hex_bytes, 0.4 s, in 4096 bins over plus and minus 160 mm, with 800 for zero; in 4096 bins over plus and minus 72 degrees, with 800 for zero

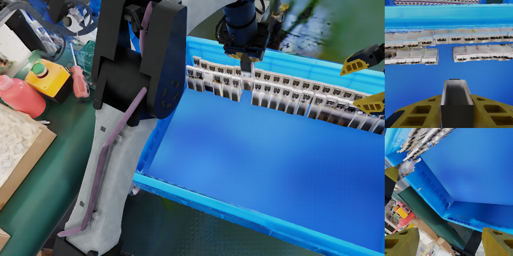R 227 486 312, -68 71 19, 38 56 -73, 55. L 50 544 454, 14 99 10, 93 -9 -36, 23. Camera 745, -13 88 45, 99 14 0

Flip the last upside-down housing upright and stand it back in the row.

7BF7918E1806801BC56906979A97C664581278BFFF
